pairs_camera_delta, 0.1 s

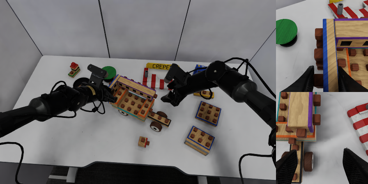R 113 3 634, -52 23 82, 46 -74 50, 58. L -118 -9 661, 33 -12 94, 88 39 -26, 27. Camera 695, 0 -56 -83

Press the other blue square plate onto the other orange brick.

R: position x=+34 y=+12 z=+15 rotation rx=-3.6 ry=+6.4 rz=-4.3 grip=+40 | L: grip=-27
